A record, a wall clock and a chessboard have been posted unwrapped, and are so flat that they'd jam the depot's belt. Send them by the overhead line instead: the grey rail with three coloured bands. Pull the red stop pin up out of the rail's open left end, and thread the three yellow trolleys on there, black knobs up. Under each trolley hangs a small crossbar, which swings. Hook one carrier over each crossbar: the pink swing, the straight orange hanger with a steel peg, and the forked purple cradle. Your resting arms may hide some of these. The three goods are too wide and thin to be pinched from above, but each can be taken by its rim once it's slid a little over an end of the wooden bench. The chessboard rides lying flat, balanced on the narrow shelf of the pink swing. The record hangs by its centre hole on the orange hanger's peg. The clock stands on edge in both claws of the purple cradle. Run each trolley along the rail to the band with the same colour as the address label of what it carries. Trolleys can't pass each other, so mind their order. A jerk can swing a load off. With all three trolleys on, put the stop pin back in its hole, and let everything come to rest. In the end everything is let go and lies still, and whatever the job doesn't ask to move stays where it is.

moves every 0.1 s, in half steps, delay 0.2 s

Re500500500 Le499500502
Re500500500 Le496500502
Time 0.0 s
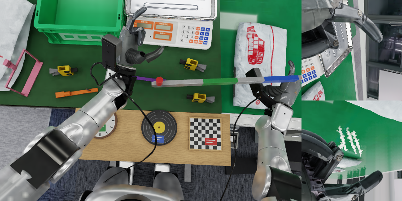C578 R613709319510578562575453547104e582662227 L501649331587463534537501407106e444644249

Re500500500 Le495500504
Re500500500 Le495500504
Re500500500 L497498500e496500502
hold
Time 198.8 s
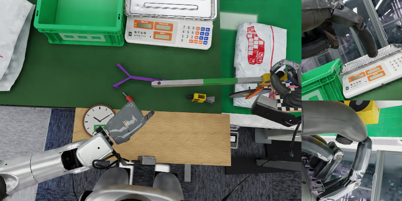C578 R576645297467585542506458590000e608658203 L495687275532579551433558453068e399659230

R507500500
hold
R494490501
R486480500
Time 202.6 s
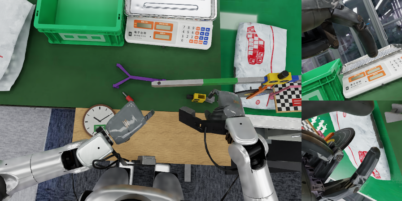C578 R547693288497600505527496596038e578672199 L495687275532579551433558453068e399659230

R482526519497502498500e466502513
R482528519e465502514
R477524515
R486520512498500499500
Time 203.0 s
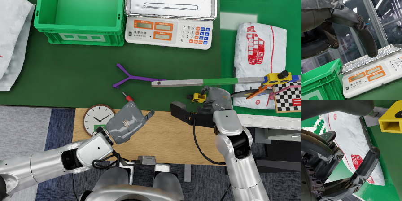C578 R543700292499600502529498596039e572673203 L495687275532579551433558453068e399659230

R487516511
R490512510
R491510509500502500500
R493510507
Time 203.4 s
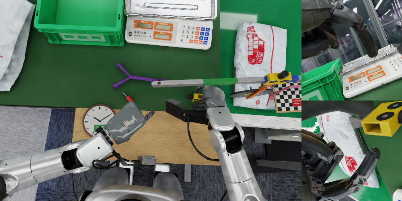C578 R540704295500600501529499596039e569673205 L495687275532579551433558453068e399659230

R493510507
R494510505498500499500
R494508505
R496504502
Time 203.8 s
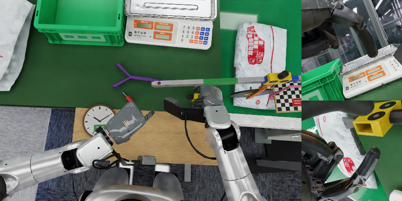C578 R538706296500600501530499595039e568672206 L495687275532579551433558453068e399659230

hold
hold
hold
R521510505501488498500
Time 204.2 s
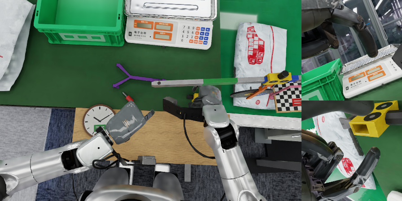C578 R538707296500600500530500595039e568672207 L495687275532579551433558453068e399659230

R539516511501478498500
R551516512500482497500
R536518508500488497500
R523520506500490497500
R519520504500492497500
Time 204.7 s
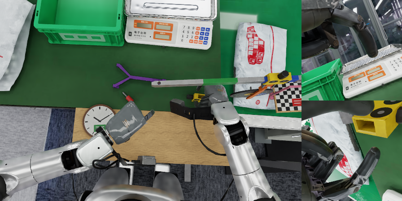C578 R543709298500600501519499598039e576671209 L495687275532579551433558453068e399659230

R515512503
R509512501
R502512501e513496507
R503514500e513496507
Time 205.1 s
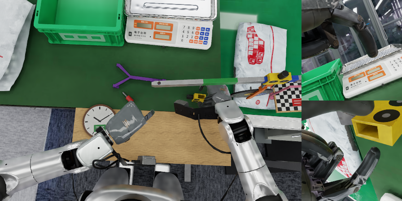C578 R546713299501600501515499599039e579670210 L495687275532579551433558453068e399659230

R507514500
R504514501
R502512501
R500506500
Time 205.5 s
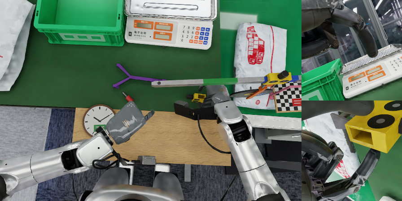C578 R546715299501600501515499599039e580670211 L495687275532579551433558453068e399659230

hold
hold
hold
R500500500500498500460
R500500500500498500460
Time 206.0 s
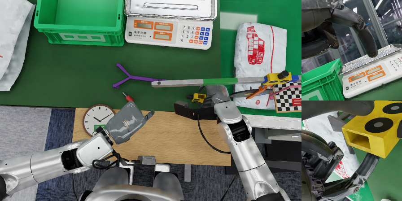C578 R547716299501600501515499599039e580669211 L495687275532579551433558453068e399659230

R502500501500500500485
R503500500500500500484
R503500500500500500484
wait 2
R494478501
R489456502
R485442504
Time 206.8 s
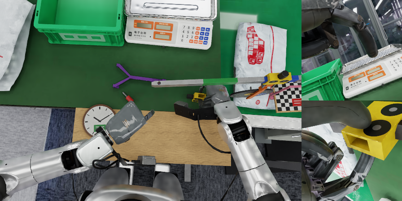C578 R546716299501600500514500599019e580669211 L495687275532579551433558453068e399659230

R482440504
R487462505
R492486504
hold
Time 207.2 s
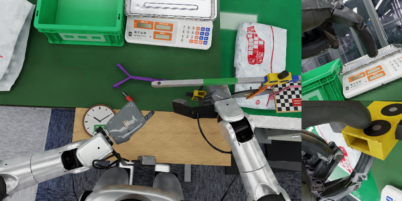C578 R544706299501600500514500599019e580669211 L495687275532579551433558453068e399659230

hold
R482484480502500511490 L483490496493500493500
R466470458505500523490 L464480492484498484500
R461472448504500525490 L456480493484498481500
R466468448504500525490 L454478492484498481500
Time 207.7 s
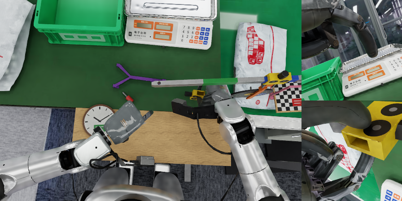C578 R542703297496600502514498599019e580670209 L493685275536580548435559451068e396658229

R466458451506500529490 L454472492480496480500
R472466460504500525490 L464476492484498484500
R472458460503500527490 L466468493482498480500
R470438459506500533490 L461456492476496475500
